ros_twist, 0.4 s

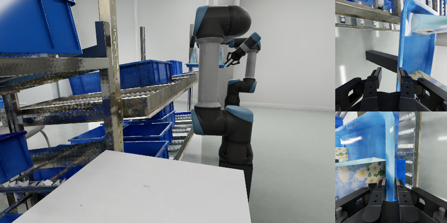R 73 -249 288, 69 -2 -72, -72 3 -69, 13. L 242 -36 342, -1 -68 -73, 0 -73 68, 31. Camera 59 1494 346, 28 -92 -26, -96 -29 0

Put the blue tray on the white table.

right_twist: {linear: {x: -0.007, y: 0.011, z: 0.001}, angular: {x: 0.01, y: 0.00, z: 0.06}}
right_gripper: {position: 0.000}
left_twist: {linear: {x: -0.013, y: -0.070, z: -0.031}, angular: {x: 0.00, y: 0.00, z: 0.00}}
left_gripper: {position: 0.031}
